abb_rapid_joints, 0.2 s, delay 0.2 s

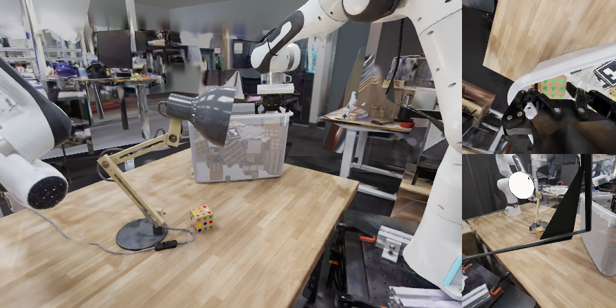R joints -30 30 -15 -92 5 121 28, 492 -471 237, -5 -3 -100, 97 25 -6, 73. Camera 283 589 505, 32 -88 -35, -94 -35 1
MoveAbsJ [-29.9,30.3,-15.5,-92.3,5.3,121.0,28.2], vmax, fine, tool0;
g_MoveTo 73.3;

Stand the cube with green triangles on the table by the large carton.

MoveAbsJ [-30.1,30.6,-15.5,-92.0,5.4,121.0,28.1], vmax, fine, tool0;
g_MoveTo 33.2;
